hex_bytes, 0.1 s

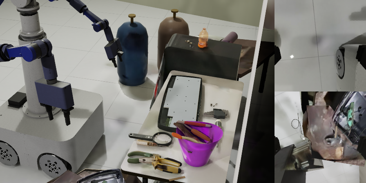R -289 900 1240, 10 98 -15, 80 -17 -58, 82. L -127 1304 2438, 28 95 -12, -36 -1 -93, 82. Base. Head 0 40. Camera 1105, 0 53 85, 100 0 0

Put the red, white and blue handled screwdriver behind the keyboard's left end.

80080080080080080000080080080080080080000083F807821800800
